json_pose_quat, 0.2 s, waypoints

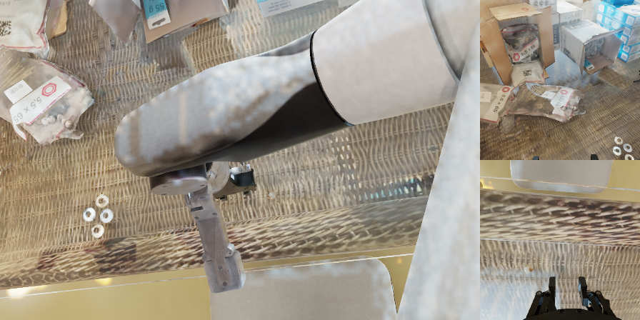R 275 -18 34, 3 6 -100, -10 99 6, 30. L 261 436 222, 75 -32 -58, -40 -92 0, 69. Camera 113 -215 711, 29 25 -92, -7 -96 -28
{"right": {"position": [0.275, -0.018, 0.034], "rotation": [0.015, -0.048, 0.998, 0.029], "gripper": 0.030}, "left": {"position": [0.261, 0.436, 0.222], "rotation": [0.092, 0.871, -0.180, 0.447], "gripper": 0.069}}

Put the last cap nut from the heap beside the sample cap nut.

{"right": {"position": [0.270, -0.070, 0.041], "rotation": [-0.003, -0.053, 0.999, 0.002], "gripper": 0.029}}
